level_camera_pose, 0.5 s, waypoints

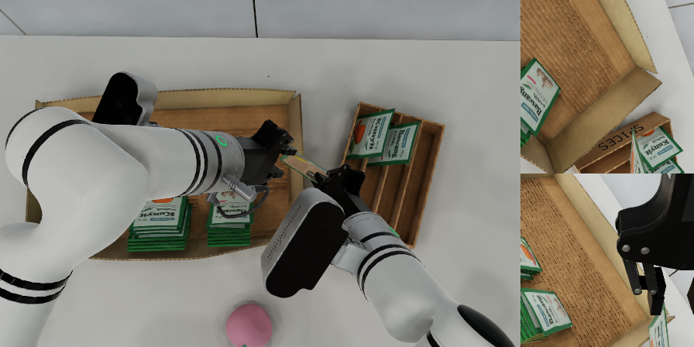R 55 669 134, -22 79 57, 49 -42 76, 2. L 2 627 151, 42 88 22, 49 -43 76, 26. Camera 863, -3 98 21, 100 3 0
R514667283478579557549458576002 L500657288542588522549457576026

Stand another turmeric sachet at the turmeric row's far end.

R514667284478579558549458576000 L505667289542588521550458576009
